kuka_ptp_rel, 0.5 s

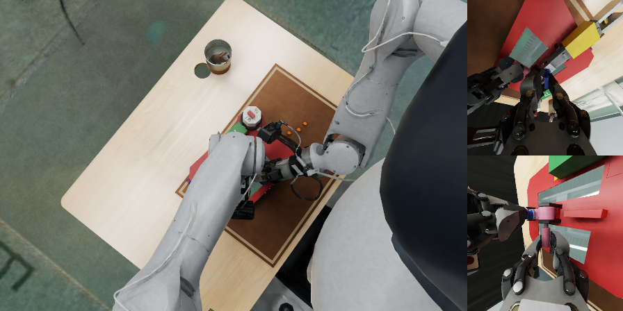R joints -30 -61 -49 -93 46 -11 -48, 253 -29 88, 56 60 -57, -8 -64 -76, 15. L joints 26 -80 10 -80 -155 -22 67, 303 0 124, 1 1 -100, 81 58 1, 7. Camera 224 105 1109, 10 -14 -98, -80 -60 0

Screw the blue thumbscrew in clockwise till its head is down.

R: PTP_REL {A1 0.58, A2 0.02, A3 0.24, A4 0.56, A5 0.55, A6 -0.27, A7 1.06}
R: GRIP(10.8)
L: PTP_REL {A1 0.83, A2 0.14, A3 -1.02, A4 -0.05, A5 1.34, A6 0.03, A7 0.55}
L: GRIP(1.9)
